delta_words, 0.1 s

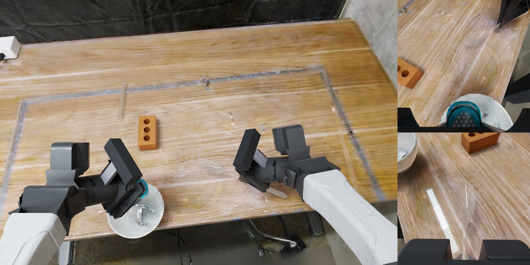R 121 698 254, -65 71 27, 38 -1 93, 6. L -157 639 198, 56 73 40, 56 2 -83, 47. Camera 753, 0 87 49, 100 0 0

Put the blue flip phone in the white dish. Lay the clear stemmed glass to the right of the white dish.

R left 34 up 14 near 17 tipaway 3 ccw 7 tipleft 1 close 6 L right 7 down 6 near 14 tipaway 2 ccw 3 close 7
